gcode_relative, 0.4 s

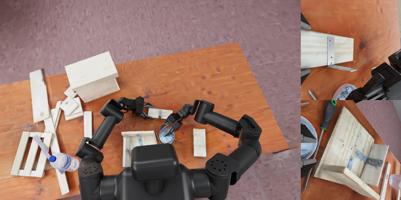R 295 -77 50, -44 67 -60, 84 55 0, 28. L 440 -9 18, -15 -81 -57, -98 19 -1, 64. Camera -10 0 1226, 41 -1 -91, -7 -100 -2

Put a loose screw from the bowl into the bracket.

T1 G91 G1 X1.8 Y-3.4 Z-9.5 A-0.1 B-0.3 C0.0 S8.8
T2 G91 G1 X0.0 Y0.0 Z0.0 A0.0 B0.0 C0.0 S23.5
